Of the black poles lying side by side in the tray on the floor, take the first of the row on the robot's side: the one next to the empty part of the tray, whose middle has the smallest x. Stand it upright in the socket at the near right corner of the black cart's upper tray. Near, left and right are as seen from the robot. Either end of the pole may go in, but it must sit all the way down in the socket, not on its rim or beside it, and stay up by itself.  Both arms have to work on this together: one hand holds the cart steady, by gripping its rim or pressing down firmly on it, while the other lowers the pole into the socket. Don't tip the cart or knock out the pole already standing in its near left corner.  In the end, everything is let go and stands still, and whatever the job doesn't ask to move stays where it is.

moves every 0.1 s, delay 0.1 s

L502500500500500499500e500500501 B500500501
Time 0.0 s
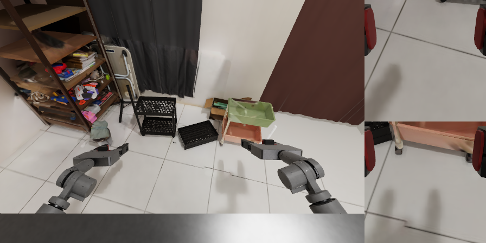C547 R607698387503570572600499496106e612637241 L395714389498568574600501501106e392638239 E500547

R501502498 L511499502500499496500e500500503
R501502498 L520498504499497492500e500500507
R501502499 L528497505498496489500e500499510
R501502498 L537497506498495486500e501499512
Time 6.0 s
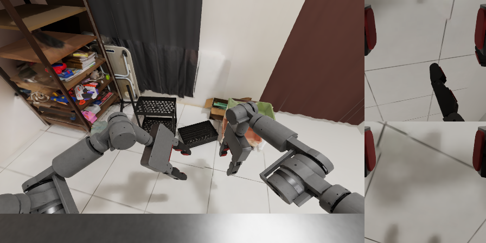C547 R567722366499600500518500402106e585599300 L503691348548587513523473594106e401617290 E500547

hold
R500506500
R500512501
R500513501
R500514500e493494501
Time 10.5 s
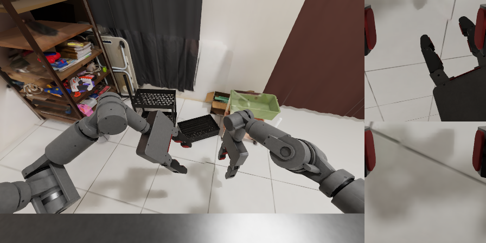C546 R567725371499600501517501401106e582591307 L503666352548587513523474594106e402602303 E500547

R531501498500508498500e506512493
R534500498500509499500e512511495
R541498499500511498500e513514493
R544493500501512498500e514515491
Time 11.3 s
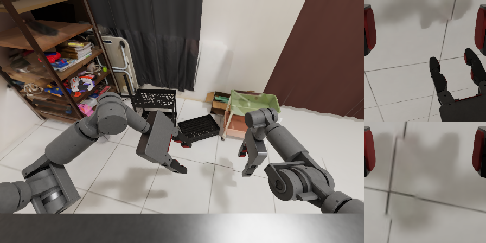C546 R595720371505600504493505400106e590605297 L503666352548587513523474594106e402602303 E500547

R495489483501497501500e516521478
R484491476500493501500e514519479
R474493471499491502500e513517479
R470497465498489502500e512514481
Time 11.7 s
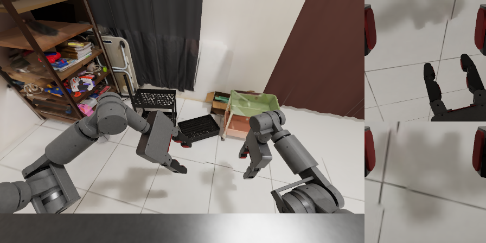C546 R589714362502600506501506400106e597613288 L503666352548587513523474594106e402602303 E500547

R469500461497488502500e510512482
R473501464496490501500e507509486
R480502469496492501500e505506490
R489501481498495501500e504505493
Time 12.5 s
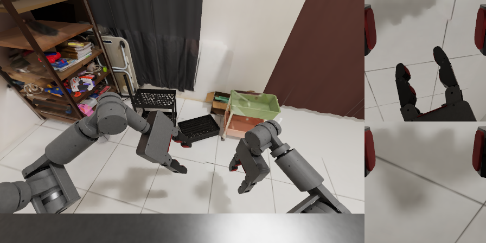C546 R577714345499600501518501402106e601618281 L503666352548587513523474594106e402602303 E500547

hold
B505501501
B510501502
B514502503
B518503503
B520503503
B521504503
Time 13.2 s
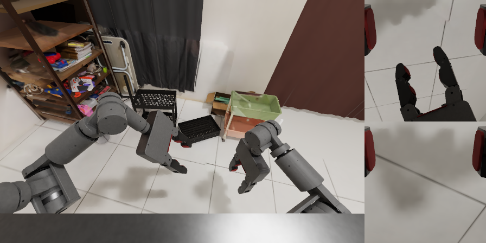C547 R578718342499600501518501402106e603622278 L504669348548587513523474594106e404606298 E500547

B521504503
B521504504
B521504504
B521504504
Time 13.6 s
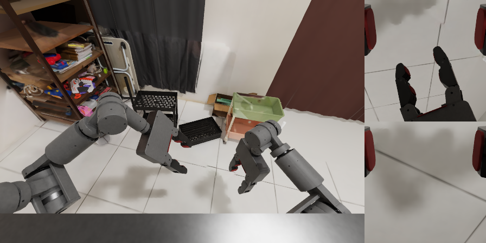C548 R576719342499600501519501402106e600623278 L502671349548587513523474594106e401607299 E500547

B521504504
B520504504
B520504503
B520504503
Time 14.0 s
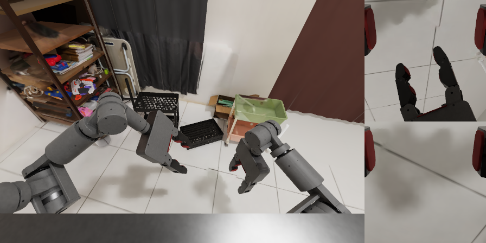C547 R576718342499600501518501402106e600622278 L502669349548587513523474594106e401606299 E500547

B521504503
B521504504
B521504504
B521504504
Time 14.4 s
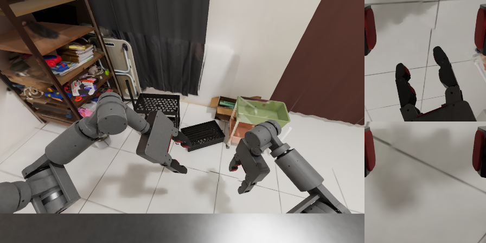C547 R579718341499600501519501402106e603622277 L505669347548587513522474594106e404606297 E500547

B521504504
B521504504
B521504503
B521504503
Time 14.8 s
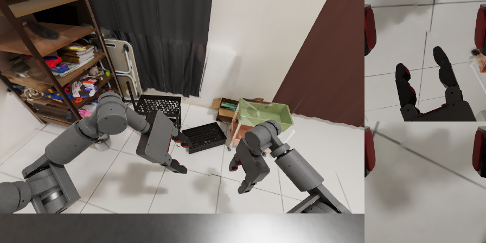C548 R576719341499600501518501402106e600623277 L502671348548587513523474594106e401607298 E500547

B520504504
B520504504
B520504504
B521504504
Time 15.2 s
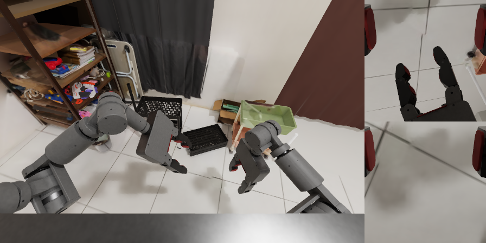C546 R577717342499600501517501401106e600621278 L503669350548587512524474593106e402605301 E500547

B521504504
B521504504
B521504503
B521504503
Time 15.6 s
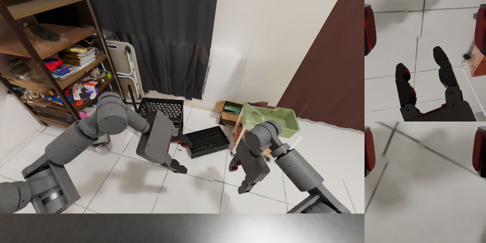C547 R583717341499600501518501402106e607621277 L508669348548587513523474594106e408606298 E500547

B521504503
B521504504
B520504504
B520504504
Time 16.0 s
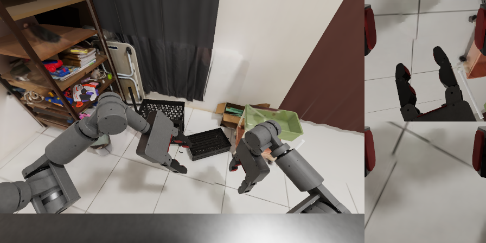C547 R574717342499600501518501402106e598621278 L500669349548587513523474594106e399605299 E500547

B520504504
B521504504
B521504504
B521504504
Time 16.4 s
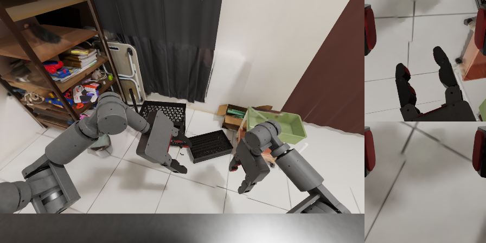C548 R574719339499600501517501401106e597623275 L500671347548587512524474593106e399607298 E500547

B521504504
B521504503
B521504503
B521504504
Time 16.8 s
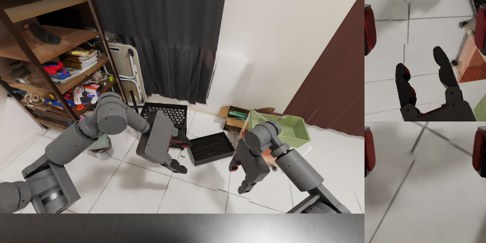C547 R578718343499600501519501402106e603622279 L504669349547587513522474594106e404606298 E500547

B521504504
B520504504
B520504504
B520504504
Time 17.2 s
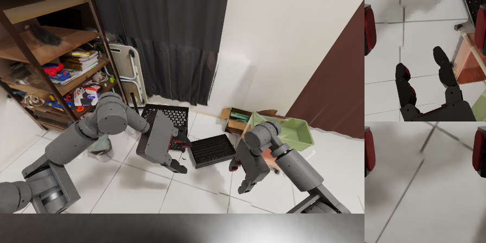C548 R579721337499600501518501402106e602625273 L505672344548587513524474594106e404609295 E500547

B521504503
B521504503
B521504504
B521504504
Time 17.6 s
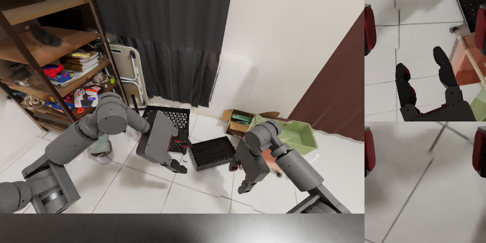C547 R575718343499600501519501402106e600621280 L501669350548587513523474594106e401606300 E500547

B521504504
B521504504
B521504503
B521504503
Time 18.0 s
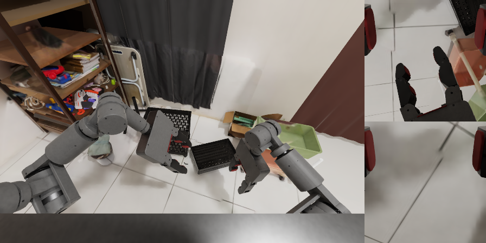C547 R576718341499600501518501402106e600622277 L502669348548587513523474594106e401606298 E500547

B521504503
B520504504
B520504504
B520504504
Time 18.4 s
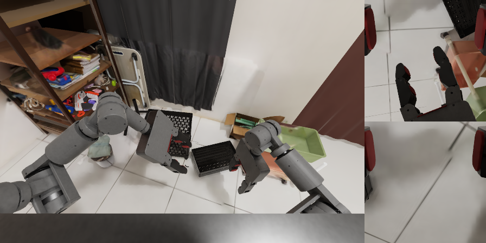C547 R582717345499600501519501402106e606621281 L508669351547587513522474594106e408605300 E500547

B521504504
B521504504
B521504504
B521504504
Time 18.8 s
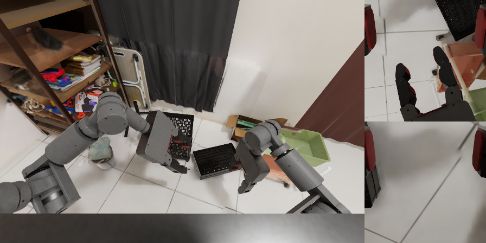C547 R576719343499600501518501402106e600623278 L502671350548587513523474594106e402607300 E500547

B521504503
B521504503
B521504504
B521504504
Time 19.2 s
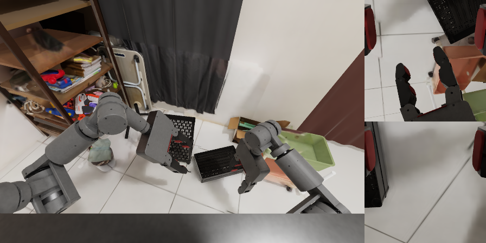C547 R575720342499600501518501402106e599624278 L501672349548587513523474594106e401608300 E500547

B521504504
B521504504
B521504503
B520504503
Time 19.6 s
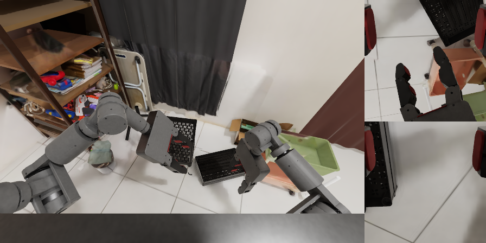C547 R575718341499600501517501402106e599622277 L501669348548587513524474593106e400606299 E500547

B520504504
B520503504
B521503504
B521503504
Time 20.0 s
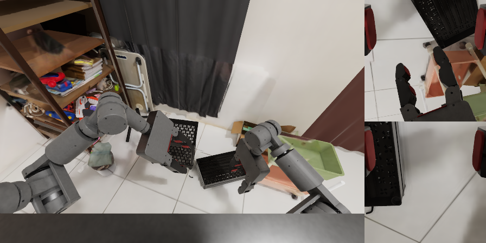C548 R575723340499600501517501401106e598627276 L501675348548587512524474593106e400611299 E500547

B521504503
B521504503
B521504504
B521504504
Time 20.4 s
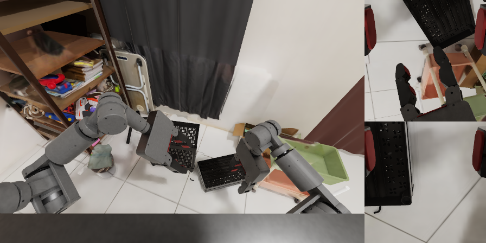C547 R576716347499600501518501402106e600620283 L502667354548587513523474594106e402604304 E500547

B521504504
B521504504
B521504503
B521504503
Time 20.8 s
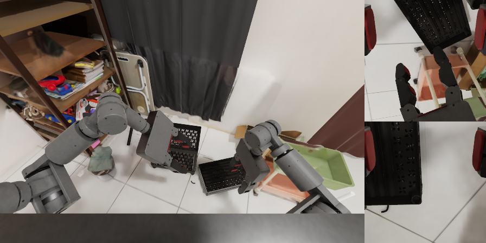C547 R574717342499600501518501402106e599621278 L500669348548587513523474594106e400605298 E500547

B521504504
B521504504
B520504504
B520504504
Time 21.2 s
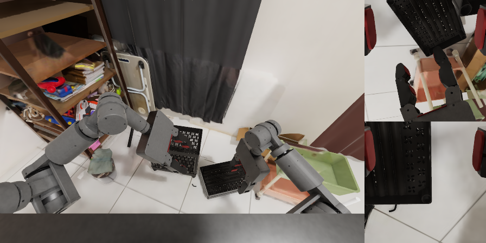C547 R575718342499600501518501402106e599622278 L501669350548587513524474594106e400606300 E500547

B520504504
B521504503
B521504504
B521504504
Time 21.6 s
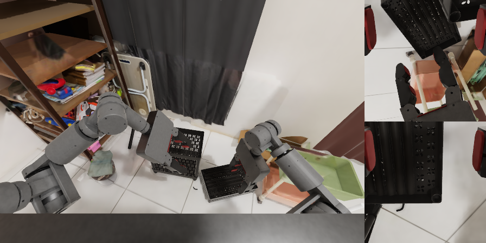C547 R581717342499600501518501402106e605621278 L507669349548587513523474594106e406605300 E500547

B521504504
B521504504
B521503504
B521503503
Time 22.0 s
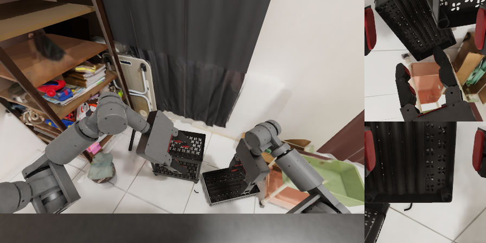C548 R577719339499600501518501402106e601623275 L503671347548587513524474594106e402607298 E500547

B521503503
B521504504
B521504504
B521504504
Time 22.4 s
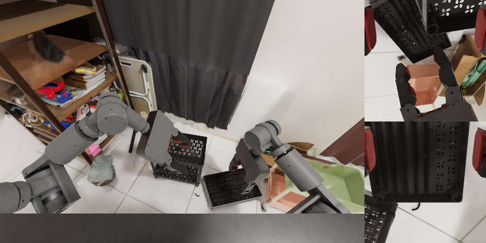C547 R576717342499600501518501402106e600621278 L502669349548587513523474594106e402605299 E500547

B521504504
B521504504
B521504503
B521504503
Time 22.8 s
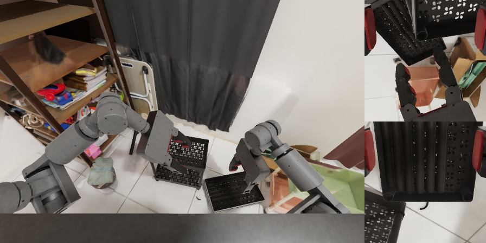C546 R571717341499600501516501401106e594621277 L497668349548587512525474593106e396605302 E500547

B521504503
B520504504
B516503503
B511502502
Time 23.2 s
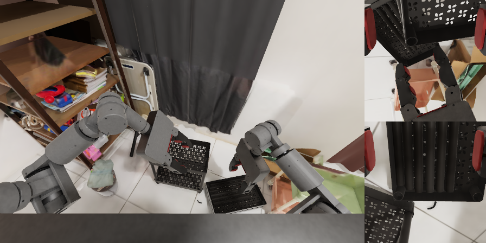C547 R575718341499600501517501401106e599622277 L501669349548587512524474593106e400606300 E500547

B506501501
hold
hold
hold
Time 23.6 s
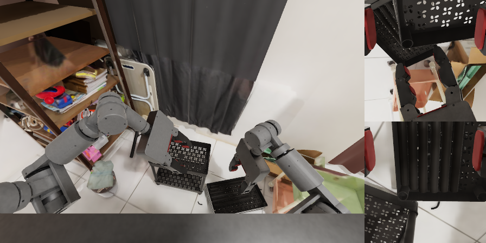C547 R575718341499600501517501401106e599622275 L501669348548587512524474593106e400606300 E500547

R499509494e500504494
R496530478500501499500e499514477
R492551458e498522458
R486561442e498524444
R482559434e498520440
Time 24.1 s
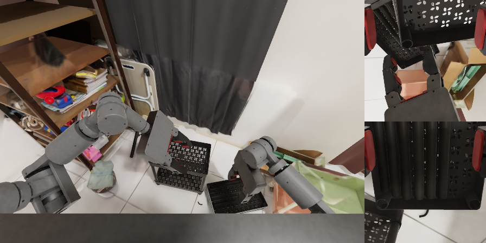C547 R573732329500600501516501401106e598627264 L501669348548587512524474593106e400606300 E500547

R481545441e498514448
R486527460500500501500e498507466
R494511484e500503485
R499503497
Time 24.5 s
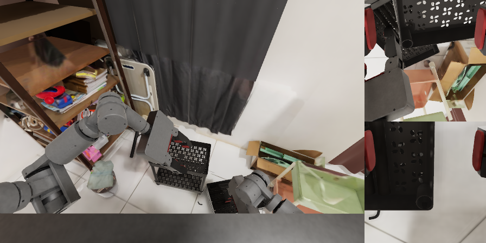C547 R566748308499600500516500401106e597633246 L501669348548587512524474593106e400606300 E500547

hold
hold
hold
R500505503
R499511505
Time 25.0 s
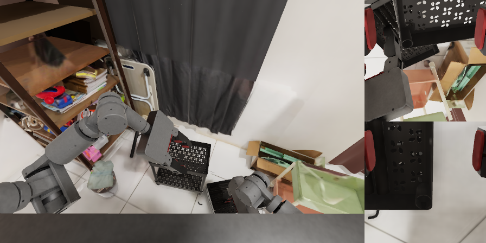C547 R566749308499600500516500401106e597633246 L501669348548587512524474593106e400606300 E500547

R499511505
R500509503
R499509501
R499508500
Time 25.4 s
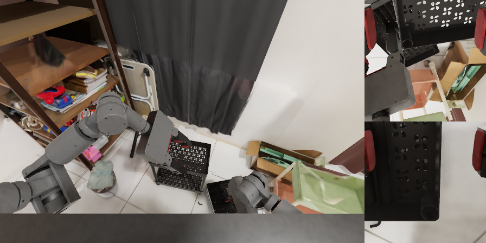C547 R567753310500600500515501401106e597633247 L501669348548587512524474593106e400606300 E500547

R500506500e505500504
R500504499e507500503
R500503497
R501502495
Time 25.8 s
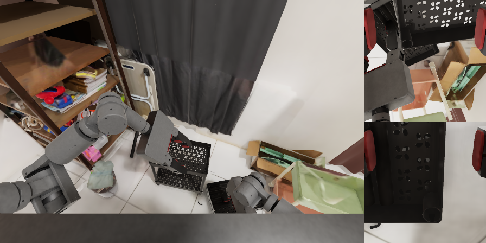C547 R566755310499600501516501401106e598632248 L501669348548587512524474593106e400606300 E500547

R501502494
R501501493
R501501493
R501501492
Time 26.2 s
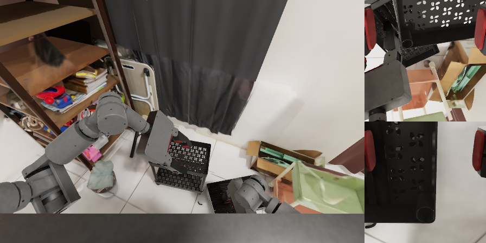C547 R566755308499600501516501401106e599633246 L501669348548587512524474593106e400606300 E500547

R502501492
R502501492
R502501492
R501495495
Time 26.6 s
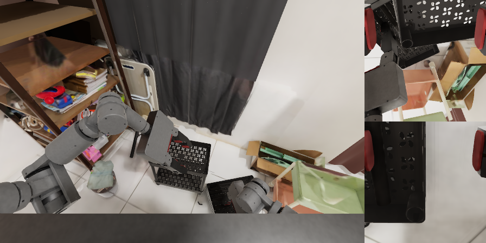C547 R566755305499600501516501401106e600633244 L501669348548587512524474593106e400606300 E500547

R501489498
R501491499
R500492502
R499490505
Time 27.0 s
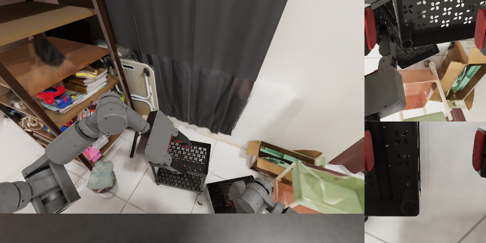C547 R567752303499600501516501401106e600633242 L501669348548587512524474593106e400606300 E500547

R499488507
R499491505
R498496507
R497499509e501499512
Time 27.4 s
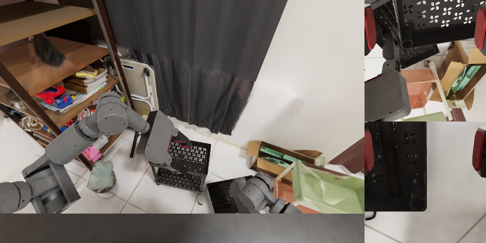C547 R567748306499600501516501401106e600633245 L501669348548587512524474593106e400606300 E500547

R496500509e501498512
R497500508
R498500508
R498500507
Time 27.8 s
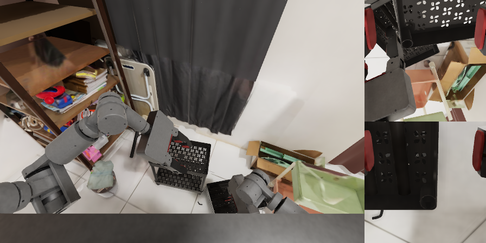C547 R566748310500600500516500401106e600632249 L501669348548587512524474593106e400606300 E500547

R498500505
R498500505
R498500505
R498500505
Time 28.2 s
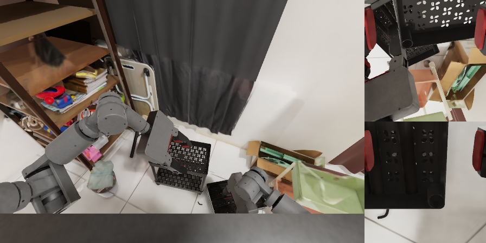C547 R565747312500600500516500401106e599632251 L501669348548587512524474593106e400606300 E500547

R498500504
R498500504
R499501503
R499501503
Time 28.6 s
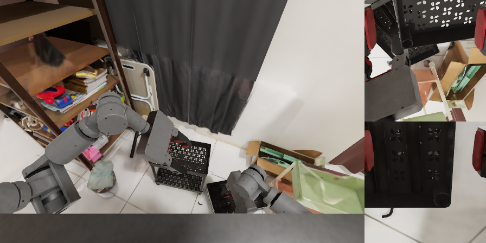C547 R565747314500600500516501401106e599631253 L501669348548587512524474593106e400606300 E500547

R499500503e504499507
R499500503e504498507
R499500503
R499500503
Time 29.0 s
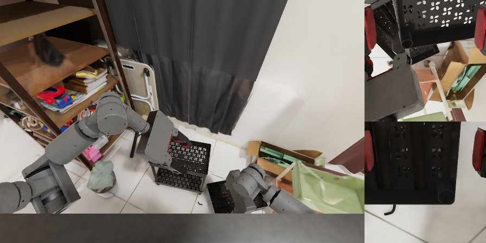C547 R564747315499600500516501401106e599631255 L501669348548587512524474593106e400606300 E500547

R499501503
R499501503
R499500503
R498500503
